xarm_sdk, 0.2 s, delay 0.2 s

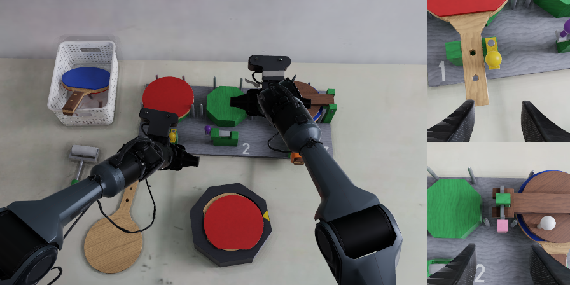R 509 -145 163, 52 0 -85, 0 -100 1, 45. L 410 72 93, 48 -9 -88, -16 -99 1, 43. Camera -2 -50 946, 46 2 -89, 4 -100 0
right.set_servo_cartesian([509.3, -145.3, 163.0, 179.6, -31.6, 0.5])
right.set_gripper_position(382)
left.set_servo_cartesian([410.2, 72.5, 93.3, 179.5, -28.9, -9.1])
left.set_gripper_position(368)

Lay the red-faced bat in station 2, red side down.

right.set_servo_cartesian([504.7, -145.9, 160.9, 179.4, -30.7, -0.2])
right.set_gripper_position(395)
left.set_servo_cartesian([419.0, 93.1, 73.3, 179.6, -32.2, 0.0])
left.set_gripper_position(377)
